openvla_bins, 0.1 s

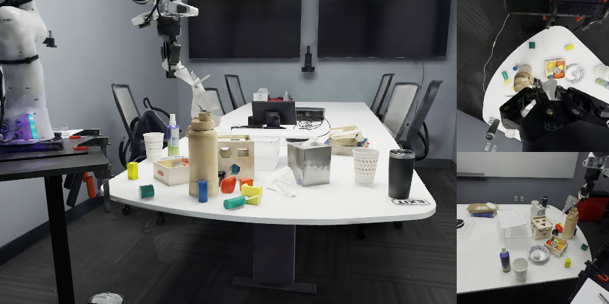R -177 -240 1291, 1 98 20, -42 -18 89, 24. Camera 403, -1 -98 -20

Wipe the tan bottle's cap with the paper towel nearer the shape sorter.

126 127 133 128 128 128 0
